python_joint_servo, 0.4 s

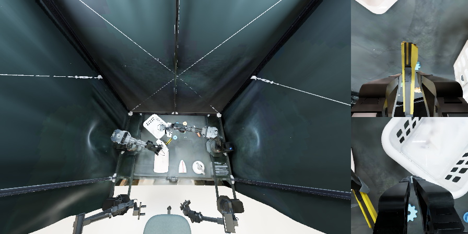R joints -16 26 -15 10 50 -19, 120 99 156, 0 50 -86, 100 0 0, 1. L joints -13 2 33 43 44 92, 18 73 107, 41 -40 -82, 70 71 0, 20. Camera -241 1 1259, 45 -1 -89, 1 -100 2
right.servo_j([-0.279, 0.447, -0.261, 0.172, 0.871, -0.336])
right.gripper.move(0.001)
left.servo_j([-0.219, 0.028, 0.583, 0.748, 0.762, 1.609])
left.gripper.move(0.020)

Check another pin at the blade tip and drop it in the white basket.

right.servo_j([-0.312, 0.661, -0.562, 0.127, 0.880, -0.229])
right.gripper.move(0.000)
left.gripper.move(0.000)
